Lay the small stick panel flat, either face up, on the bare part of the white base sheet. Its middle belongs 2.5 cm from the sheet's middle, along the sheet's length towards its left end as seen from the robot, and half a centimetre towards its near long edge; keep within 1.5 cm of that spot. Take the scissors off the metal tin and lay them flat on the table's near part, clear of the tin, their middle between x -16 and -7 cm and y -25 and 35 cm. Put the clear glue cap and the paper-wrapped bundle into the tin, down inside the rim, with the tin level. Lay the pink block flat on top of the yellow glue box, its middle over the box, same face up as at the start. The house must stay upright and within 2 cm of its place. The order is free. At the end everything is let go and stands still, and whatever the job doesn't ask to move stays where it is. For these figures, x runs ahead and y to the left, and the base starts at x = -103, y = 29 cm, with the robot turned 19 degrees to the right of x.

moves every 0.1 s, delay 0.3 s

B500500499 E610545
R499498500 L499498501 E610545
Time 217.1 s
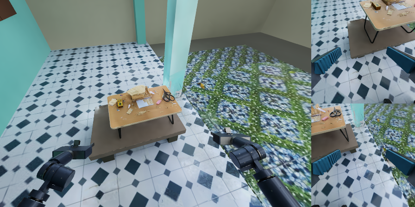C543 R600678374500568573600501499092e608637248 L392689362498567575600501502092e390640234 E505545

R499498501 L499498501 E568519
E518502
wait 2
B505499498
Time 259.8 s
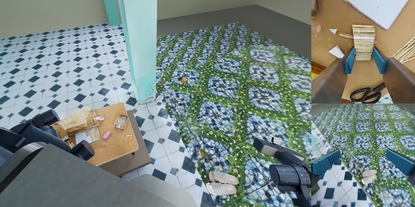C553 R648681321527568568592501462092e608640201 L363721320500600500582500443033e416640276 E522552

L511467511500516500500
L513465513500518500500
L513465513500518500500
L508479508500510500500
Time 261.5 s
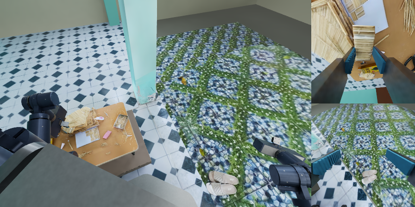C553 R648681321527568568592501462092e608640201 L367696344495599510480509402033e394640274 E522552

L524510484492539500500e468490495
L518509482493529499500e476491497
L510506487496517499500e486495497
L504502495498506500500e495498498
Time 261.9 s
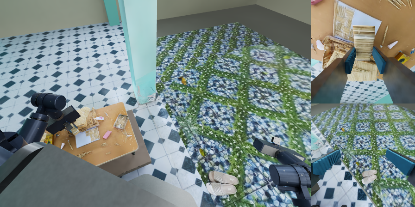C553 R648681321527568568592501462092e608640201 L377699341499600503422501438033e379637272 E522552

L501500499
hold
hold
hold
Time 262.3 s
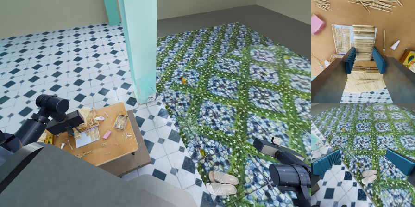C553 R648681321527568568592501462092e608640201 L380700338499600499414499450033e374635271 E522552

L500506501
L500511501
L500513501500501500500
L500513501
L500513502
L500513501
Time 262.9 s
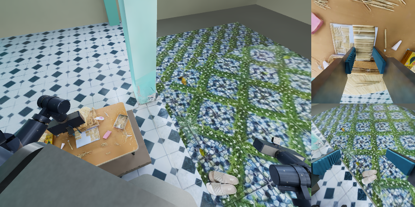C553 R648681321527568568592501462092e608640201 L380704339500600499413499450033e374635271 E522552

L500513501500501500500
L500513501
L500513501
L500512502
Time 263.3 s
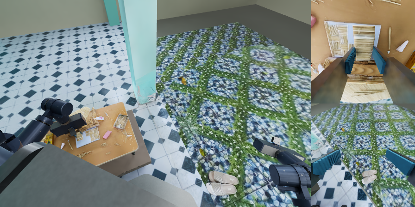C553 R648681321527568568592501462092e608640201 L380708339499600499413499450033e375635271 E522552

L500512502500501500500
L500513502
L500511501
L500509501
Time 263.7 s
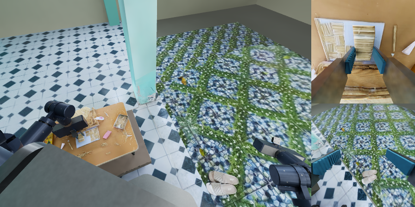C553 R648681321527568568592501462092e608640201 L380714340499600499413499451033e375636271 E522552

L500506501
L501504500
L501503500
L500503500
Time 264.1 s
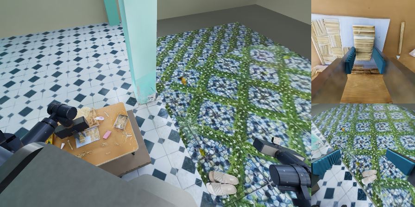C553 R648681321527568568592501462092e608640201 L380719340499600499413499451033e376636272 E522552

L500503500
L500502500
L500501500500501500514
L500500500501501500512
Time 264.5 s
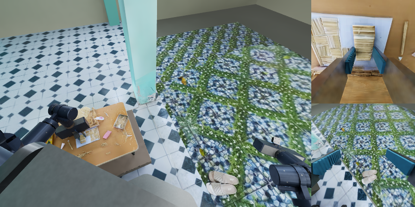C553 R648681321527568568592501462092e608640201 L380720340499600499413499451033e376636272 E522552

hold
hold
hold
hold
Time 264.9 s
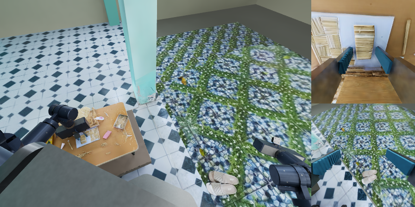C553 R648681321527568568592501462092e608640201 L380720340499600500412499452045e376636272 E522552

L500493500
L500486500
L491471496500492500495
L482459491499484500495
L479455489500482500495
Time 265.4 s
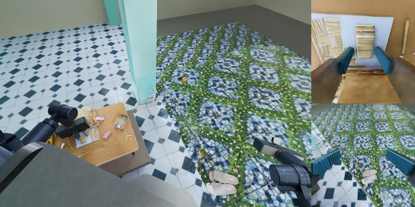C553 R648681321527568568592501462092e608640201 L380717341499600500412500453045e376636271 E522552

L480455489500482500495
L480456489500482500495
L480455490500482500495
L489474494500489500495
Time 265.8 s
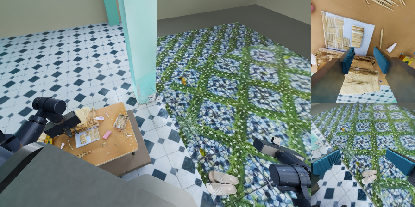C553 R648681321527568568592501462092e608640201 L372699336499600499427499432038e375635269 E522552

L497493499500498500495
hold
hold
hold
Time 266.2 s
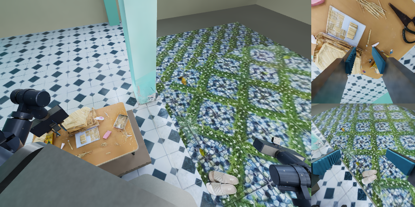C553 R648681321527568568592501462092e608640201 L367687334499600499439499421031e374634270 E522552

hold
L498500503501497500500e502501500
L491499510504488500500e507503502
L482498517507477500500e513505505
L474498521510467499500e519506508
L467499521511459498500e524507511
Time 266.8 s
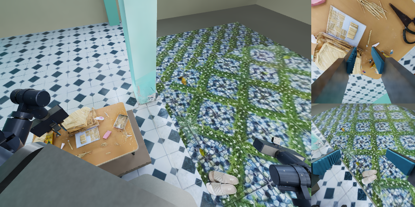C553 R648681321527568568592501462092e608640201 L365687335499600502445501417030e376635271 E522552

L464502516511453497500e528507515
L465508508510450495500e533506517
L469516498509448492500e536505519
L477523489507447490500e538502520
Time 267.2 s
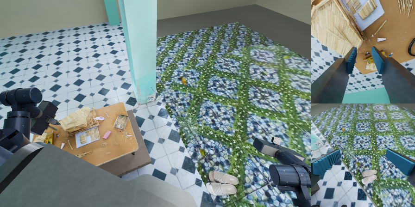C553 R648681321527568568592501462092e608640201 L354687343497599514492514401030e383637274 E522552

L489530482504449489500e538500520
L501535477502453488500e537498519
L513537475500459488500e535496518
L521536477499465488500e532494517
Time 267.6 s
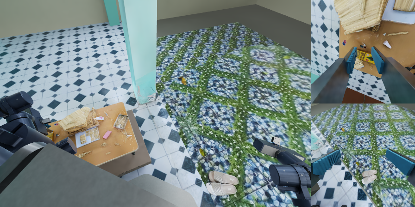C553 R648681321527568568592501462092e608640201 L342695340494597522566521428030e398639282 E522552

L524531481498472490500e526494514
L521523486498480492500e519495510
L514513492499489495500e511497506
L506504498500496499500e505498502
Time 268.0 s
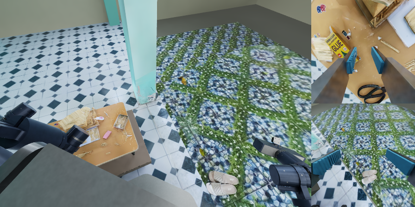C553 R648681321527568568592501462092e608640201 L348711329499598518598504483030e412637289 E522552

hold
hold
hold
hold
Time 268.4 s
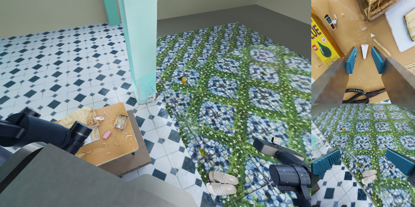C553 R648681321527568568592501462092e608640201 L352715327501598518600500492030e416636291 E522552

L500505497500502500500
L501511494500503500500
L500508495
L500505499
L500506500
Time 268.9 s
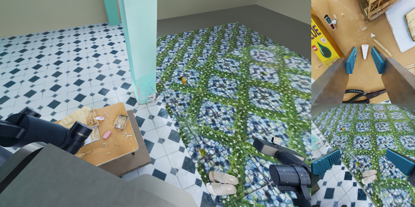C553 R648681321527568568592501462092e608640201 L352717326501598518600501490030e416636290 E522552

L500506500
L500504500
L500503500
L500502500
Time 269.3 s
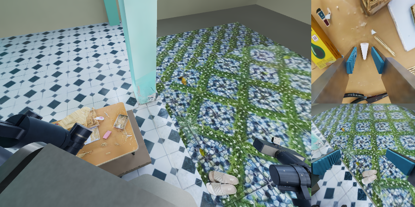C553 R648681321527568568592501462092e608640201 L352719326501598518599501490030e416637289 E522552

L500502500
hold
L500500499500501500495
L500500499500501500495
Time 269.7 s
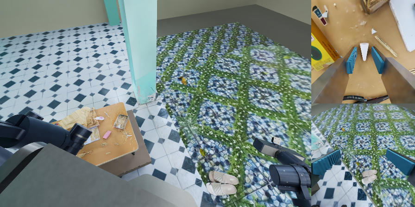C553 R648681321527568568592501462092e608640201 L352720326501598518599501490030e416637289 E522552

L500500500500500500495
L500500500500500500495
L500500500500500500495
L500500500500500500495
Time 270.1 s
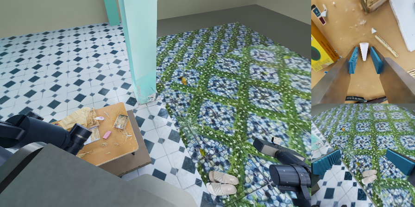C553 R648681321527568568592501462092e608640201 L352720326501598518599500490024e416637289 E522552

L500500500500500500495
L500500500500500500495
L500500500500500500495
L500500500500500500495
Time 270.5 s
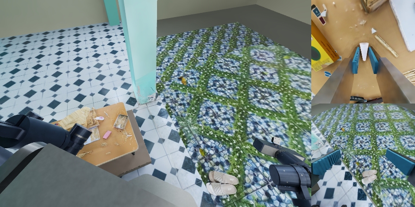C553 R648681321527568568592501462092e608640201 L352720326501598518599500490018e416637289 E522552

L500500500500500500495
L500500500500500500495
L500500500500500500495
L500500500500500500508
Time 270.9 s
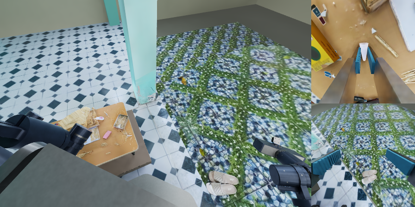C553 R648681321527568568592501462092e608640201 L352720326501598518599500490013e416637289 E522552

L500493500
L500486500
L507472504500492500500
L516461509500484500500
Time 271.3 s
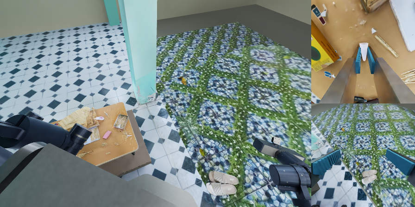C553 R648681321527568568592501462092e608640201 L352720326501598518599500490013e417636290 E522552

L521458511500482499500
L521458511500482499500
L520457511500482500500
L520457511500482500500
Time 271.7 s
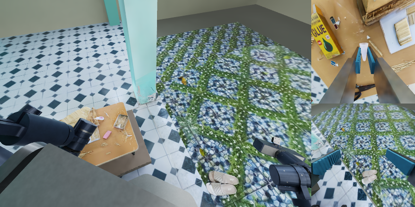C553 R648681321527568568592501462092e608640201 L357705328498598518600500509013e425633295 E522552

L520458511500482500500
L520458512500482500500
L512475507500491500500
L504493503
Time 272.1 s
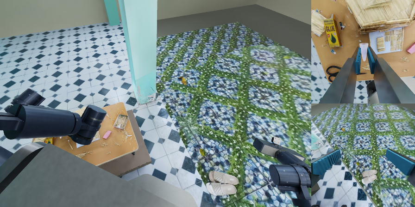C553 R648681321527568568592501462092e608640201 L364689332494598516594501533013e434626304 E522552

hold
hold
hold
L501502504500501500500e500501499
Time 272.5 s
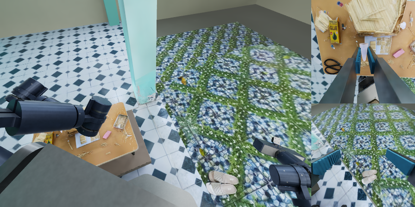C553 R648681321527568568592501462092e608640201 L368680335492598516590500544013e440620308 E522552

L505506518500505501500e500503496
L512511536500510502500e502506491
L524517550500515503500e503508488
L539522558501518503500e504509485
L558528559500520502500e505509483
L575534553500522501500e505509482
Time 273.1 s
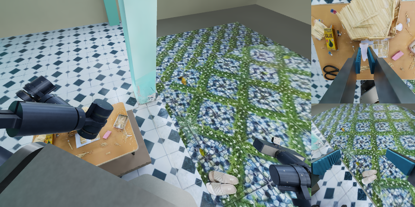C553 R648681321527568568592501462092e608640201 L373685349491598517595503531013e441622305 E522552

L588537542500522499500e506508482
L594537527499520498500e506506484
L592535512498518498500e507505485
L582531500498515498500e506504487
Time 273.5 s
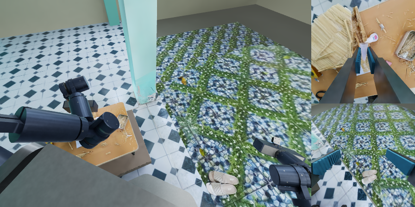C553 R648681321527568568592501462092e608640201 L403698372496598520600504501013e443625298 E522552

L563523494499511498500e505503489
L537514494499507498500e503502493
L514505497499503499500e501500498
L503501500
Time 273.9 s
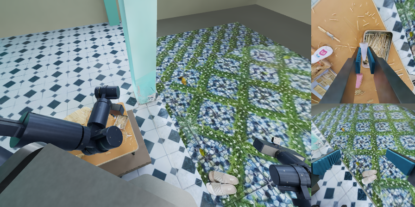C553 R648681321527568568592501462092e608640201 L434710374502598518598501481013e445627293 E522552

L500500500
hold
hold
L502505503501501500500
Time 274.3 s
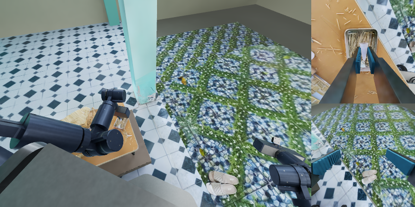C553 R648681321527568568592501462092e608640201 L441713373504599516597500477013e445627292 E522552

L504510505500503500500
L503507503
L500505502
L500507501
L500506500e492506498
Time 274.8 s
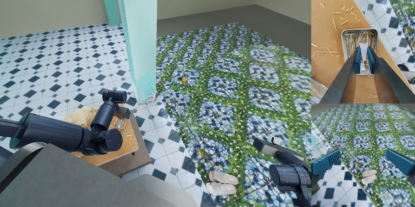C553 R648681321527568568592501462092e608640201 L442716373505599516597500474013e444628293 E522552

L500504500e492506497
L499504499
L499503500
L500502500
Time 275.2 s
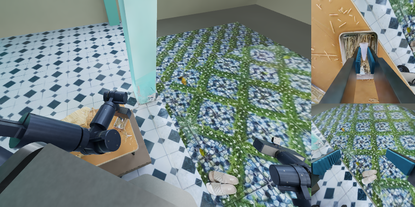C553 R648681321527568568592501462092e608640201 L443717375505598517597500474013e443628294 E522552

L500501500
L500501500501500500514
L500500500501500500507
hold
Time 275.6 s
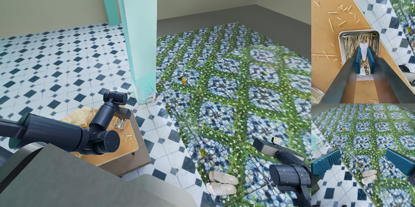C553 R648681321527568568592501462092e608640201 L442718374505599516597500474013e441629294 E522552

hold
hold
hold
hold
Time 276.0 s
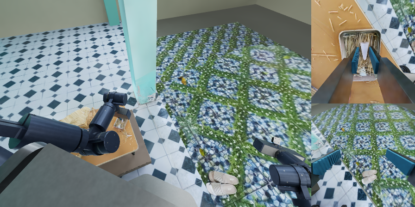C553 R648681321527568568592501462092e608640201 L442718374505598517597500474020e441629293 E522552

L500493499
L500486500
L493476503499492500500e501499501
L486467506499484500500e502498504
L484464507500482500500
L484464508501482500500
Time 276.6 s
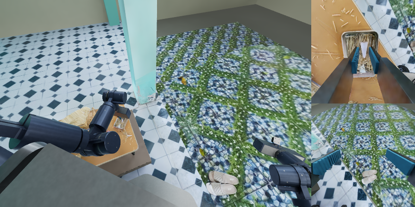C553 R648681321527568568592501462092e608640201 L442714374504598517597500477020e442629293 E522552

L491479505500490500500
L498494501
hold
hold
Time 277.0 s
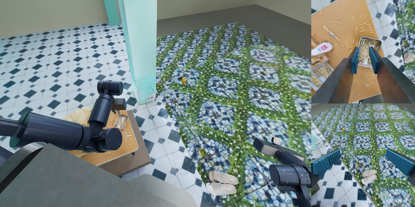C553 R648681321527568568592501462092e608640201 L435700378500598518600500501020e444627295 E522552

hold
L501501503501499500500e498500501
L503502510501497499500e493501506
L504504517501496497500e485502513
L504506522501494496500e478502518
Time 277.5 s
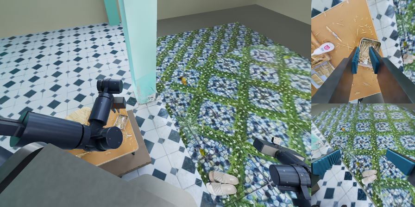C553 R648681321527568568592501462092e608640201 L435699378500598518600500502020e444626296 E522552

L502509524500491495500e472501522
L497512523498489495500e467499525
L489515519496487496500e463497527
L480517512495484498500e461495526
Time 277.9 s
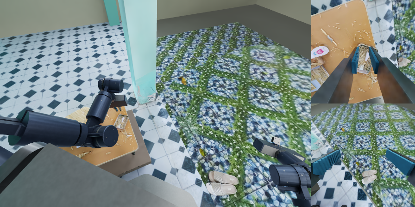C553 R648681321527568568592501462092e608640201 L437703386504598518599494513020e435627303 E522552

L470519506494482499500e461493523
L462520501493480499500e462490523
L457517497492479500500e464487521
L455514495493480502500e468487518
